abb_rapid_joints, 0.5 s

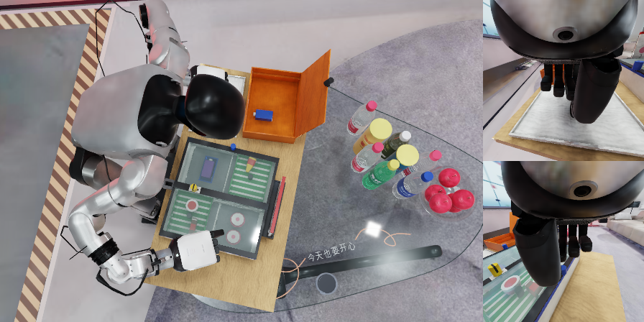R joints 11 -34 -59 -8 -46 -64 -2, 125 -232 278, 2 25 -97, 88 45 13, 34, tips 6 87 208, -10 172 200, -14 78 131, -32 79 122, -52 87 116. L joints 1 55 -48 -23 18 46 68, 70 223 192, 7 -34 -94, -100 -5 -6, 15, tips -58 -102 196, -70 -160 185, -50 -79 119, -66 -79 108, -83 -83 96. Camera 234 -315 1457, -4 27 -96, 99 16 0
T_ROB_R: MoveAbsJ [11.0,-34.2,-58.7,-7.7,-46.4,-64.5,-2.1], vmax, fine, tool0;
T_ROB_R: g_MoveTo 34.4;
T_ROB_R: Set_thumb [6.2,87.5,207.7];
T_ROB_R: Set_index [-9.9,171.5,199.5];
T_ROB_R: Set_middle [-14.3,78.3,130.8];
T_ROB_R: Set_ring [-31.7,79.5,121.8];
T_ROB_R: Set_little [-51.6,87.2,115.5];
T_ROB_L: MoveAbsJ [1.0,55.4,-47.9,-23.3,17.9,45.5,67.9], vmax, fine, tool0;
T_ROB_L: g_MoveTo 15.0;
T_ROB_L: Set_thumb [-58.0,-101.8,195.9];
T_ROB_L: Set_index [-69.5,-160.0,185.0];
T_ROB_L: Set_middle [-49.7,-79.2,119.1];
T_ROB_L: Set_ring [-65.6,-78.5,108.1];
T_ROB_L: Set_little [-83.3,-83.5,95.8];

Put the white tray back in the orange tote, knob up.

T_ROB_R: g_MoveTo 37.1;
T_ROB_R: Set_thumb [6.2,87.6,207.7];
T_ROB_R: Set_index [-9.9,171.1,199.5];
T_ROB_R: Set_little [-51.5,87.2,115.2];
T_ROB_L: MoveAbsJ [4.5,58.2,-47.0,-30.0,18.2,48.5,68.4], vmax, fine, tool0;
T_ROB_L: g_MoveTo 0.0;
T_ROB_L: Set_index [-69.4,-159.4,184.9];
T_ROB_L: Set_middle [-49.6,-79.1,118.9];
T_ROB_L: Set_ring [-65.6,-78.5,108.0];
T_ROB_L: Set_little [-83.2,-83.5,95.8];
